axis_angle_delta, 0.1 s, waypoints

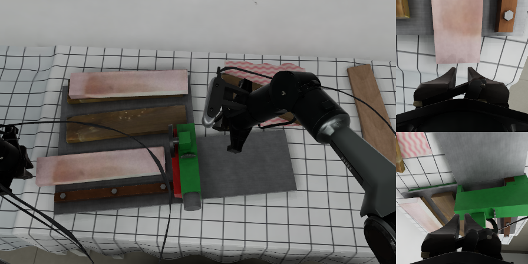R 349 -6 162, 13 51 -85, -99 11 -8, 6. L 252 415 63, 2 -10 -99, -98 -18 0, 16. Camera -12 -8 876, 43 6 -90, 8 -100 -2

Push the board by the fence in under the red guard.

right position: -2.4 5.8 2.4; rotation: 0.23 -0.75 0.62 5.2; gripper: 0.1
left position: -0.2 0.5 0.2; rotation: 0.77 0.61 -0.19 0.8; gripper: 1.6
